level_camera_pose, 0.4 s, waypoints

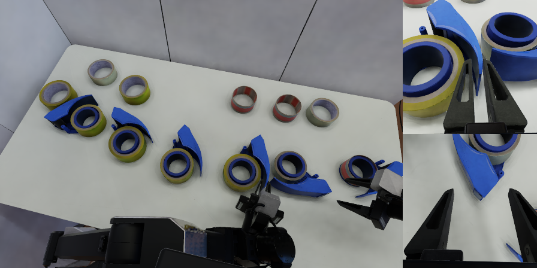R 340 564 114, -59 70 41, 55 -3 84, 57. L 166 626 144, 36 26 90, 93 0 -37, 14. Camera 690, 0 91 42, 100 0 0
R585641279441570541555497584057 L541657286536526590593500463014

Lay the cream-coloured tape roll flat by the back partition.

R578649285430570515521500598059 L534643288555533577580504441013
